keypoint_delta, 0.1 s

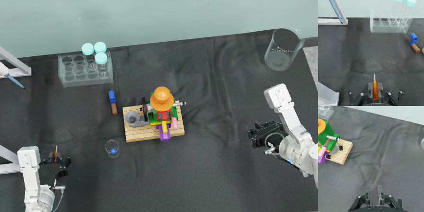R 240 909 385, -33 70 63, 88 0 47, 16. L -283 1026 347, -1 49 87, 100 -6 5, 10. Camera 1083, 0 90 44, 100 0 0

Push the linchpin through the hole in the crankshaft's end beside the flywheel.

R500500500504500502496500498 L513482497500487505520491505
